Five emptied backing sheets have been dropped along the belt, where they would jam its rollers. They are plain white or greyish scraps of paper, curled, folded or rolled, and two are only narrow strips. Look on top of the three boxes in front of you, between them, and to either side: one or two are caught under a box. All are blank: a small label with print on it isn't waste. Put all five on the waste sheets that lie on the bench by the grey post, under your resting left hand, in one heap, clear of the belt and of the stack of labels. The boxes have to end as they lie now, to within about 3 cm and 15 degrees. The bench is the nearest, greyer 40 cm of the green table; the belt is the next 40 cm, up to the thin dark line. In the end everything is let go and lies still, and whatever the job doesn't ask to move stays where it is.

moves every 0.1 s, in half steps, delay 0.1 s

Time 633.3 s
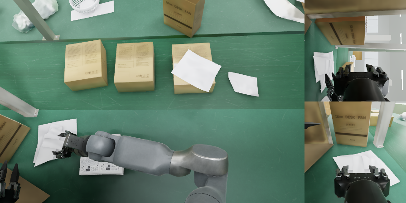C567 R377710291416551517521501598065e528659259 L363674268486512598499401512049e357599133

R501502501
hold
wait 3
R510484499
R519468497
R540438502498506504500
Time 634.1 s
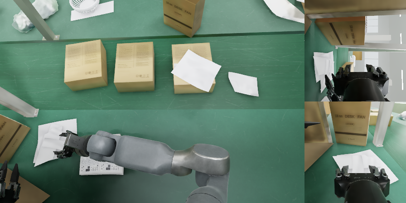C567 R379709291416552517521501598066e531658258 L363674268486512598499401512049e357599133

R556418506497510511500
R582430526489524523500
R597450542482538534500
R606472550478544536500
R603476550478544536500
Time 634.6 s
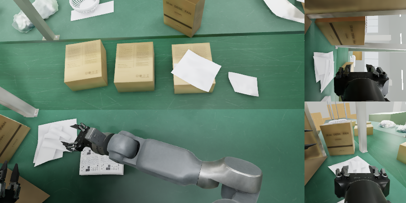C567 R398694299413538532540515591066e548656246 L363674268486512598499401512049e357599133

R606478550481546536495
R611484546481546536495e540506389
R614488538478546536494e532504388
R617488538478546536500
R621488537481546536500
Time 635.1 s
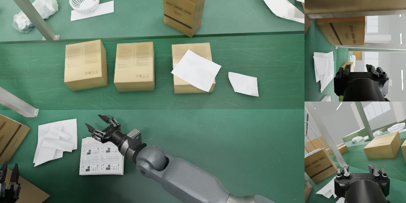C567 R426688312423518561562547563060e560657221 L363674268486512598499401512049e357599133

R623488535482546534500
R624492531481546533495e506496414
R624490531481546536495e498498416
R627490528482548537495
R629488527482546534500
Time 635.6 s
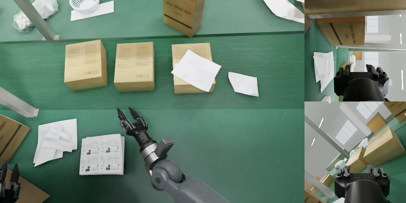C567 R458685322451510586560575526055e563655202 L363674268486512598499401512049e357599133

R630488523482546534500
R633484523485546535500e477504429
R632486519485544535495e466508423
R636484518485544535495
R637480512488542535495
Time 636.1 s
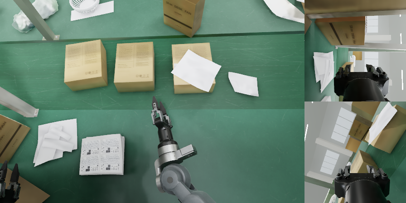C567 R492683329486515598537593491052e559655186 L363674268486512598499401512049e357599133

R634478506490538533500e461506438
R636478499493536531500e450508432
R643478495493536531500
R623494500493530525500
R606506507496526520500e456522480
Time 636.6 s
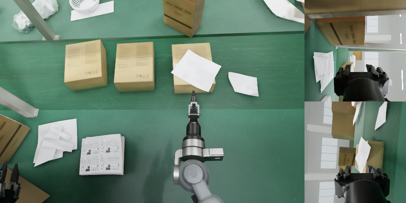C567 R527680330512524596503597475048e552655174 L363674268486512598499401512049e357599133

R560528511497516511500e449530491
R529542512498508504500
R505528509
R501510504
hold
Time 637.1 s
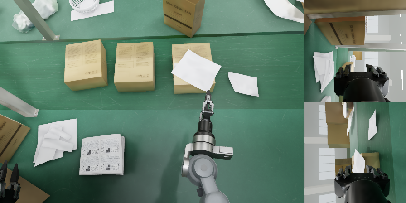C567 R538686332520527594494596474048e545659174 L363674268486512598499401512049e357599133

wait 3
R501514507
R503528516
R507540526500500500495
R507540534500500500495
R510530544499500501493
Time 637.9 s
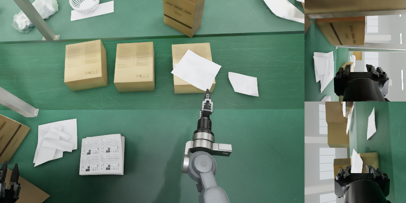C567 R538690336519526594494596474046e544662177 L363674268486512598499401512049e357599133

R510518550499500501495
R512506543500500500494
R507504534e488516529
R503502519500500500480e489510515
R505496509500502500482
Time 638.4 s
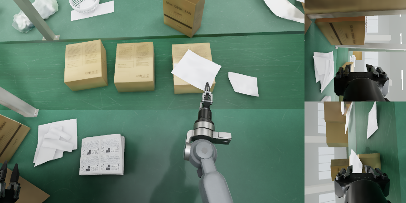C567 R540694346519527594494596474036e543666186 L363674268486512598499401512049e357599133

R504494502500502500474
R504490502500500500483
R501476501501500499483
R503464500501500499492
R495444497
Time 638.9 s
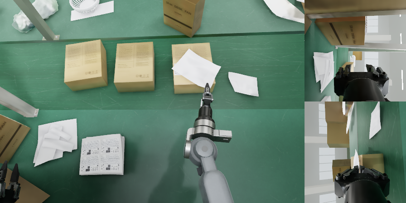C567 R540691347519527594494596474004e543666187 L363674268486512598499401512049e357599133

R491422492503500500500
R477404489507500499500e496498487
R470406481509500498500e488502484
R471426483508500500498
R481448488506500500498
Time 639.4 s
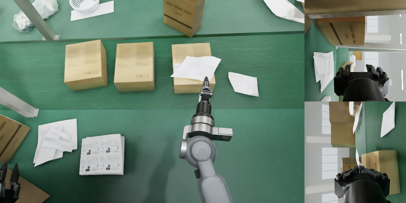C567 R536672345519523595495597477003e543665185 L363674268486512598499401512049e357599133

R491476492
R496490496
hold
hold
hold
